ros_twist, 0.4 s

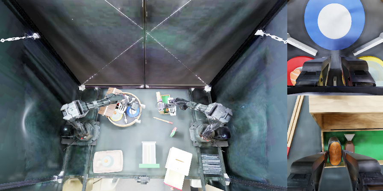R 200 -204 42, 6 15 -99, 99 9 8, 24. L 186 163 103, 0 0 -100, -96 27 0, 13. Camera -221 -1 1245, 42 1 -91, 1 -100 0

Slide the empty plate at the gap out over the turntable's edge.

right_twist: {linear: {x: 0.003, y: 0.001, z: -0.002}, angular: {x: 0.00, y: 0.00, z: 0.00}}
right_gripper: {position: 0.013}
left_twist: {linear: {x: 0.000, y: -0.001, z: 0.013}, angular: {x: -0.02, y: -0.01, z: 0.00}}
left_gripper: {position: 0.012}
